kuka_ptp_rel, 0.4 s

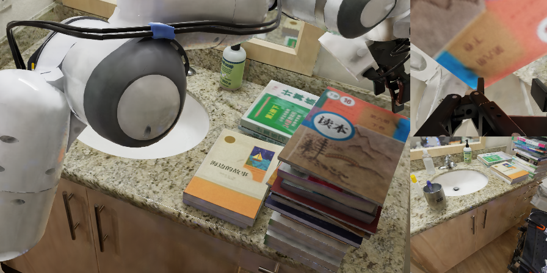R joints -37 31 -27 -74 3 121 18, 681 387 288, 36 -1 -93, -17 98 -8, 60. Camera 210 -266 813, 13 72 -68, 99 -10 8

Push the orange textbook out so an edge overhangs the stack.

PTP_REL {A1 -0.08, A2 -0.12, A3 0.19, A4 -0.03, A5 -0.16, A6 -0.07, A7 0.06}
GRIP(59.9)
